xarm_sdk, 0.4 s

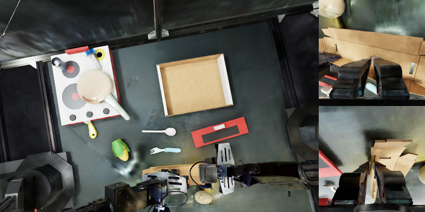R -39 -73 15, 5 49 -87, -99 12 1, 3. L -52 25 16, -6 -50 -86, 9 86 -50, 0. Camera 131 54 767, 7 -2 -100, -19 -98 0
right.set_servo_cartesian([-38.6, -73.4, 14.8, 179.5, 29.5, -96.9])
right.set_gripper_position(33)
left.set_servo_cartesian([-51.6, 24.6, 15.6, -149.9, -0.2, 174.0])
left.set_gripper_position(0)

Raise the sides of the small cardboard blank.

right.set_servo_cartesian([-36.7, -75.4, 7.9, 180.7, 28.8, -95.9])
right.set_gripper_position(0)
left.set_servo_cartesian([-47.7, 45.2, -6.1, -154.6, 0.2, 174.0])
